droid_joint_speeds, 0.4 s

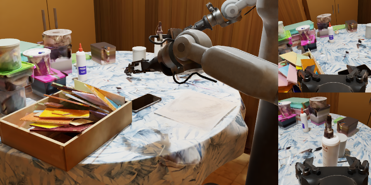R joints 42 3 -111 99 80 7 -5, 549 -377 174, 79 33 -51, 39 -92 1, 89. L joints 88 -59 -32 -130 -13 34 12, 426 174 201, 83 -36 -44, -45 -88 -13, 89. Camera -79 995 539, 47 -79 -40, -86 -52 0

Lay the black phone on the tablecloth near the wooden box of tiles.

[0.13, -0.72, 0.36, 0.27, -0.41, -0.51, -0.38, 0.00, -1.58, 1.25, 1.44, 0.28, -0.95, 0.30, -0.15, 0.00]
